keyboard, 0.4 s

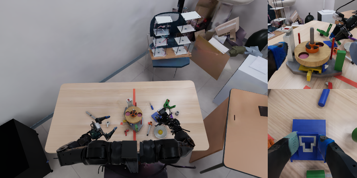R 156 1183 468, -46 68 58, 79 1 61, 28. L -164 1019 362, 82 -7 56, 56 1 -83, 83. Camera 1224, -2 86 52, 100 2 0

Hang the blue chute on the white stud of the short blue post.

R> a18 r37 s22 k4 e4 j6 x13
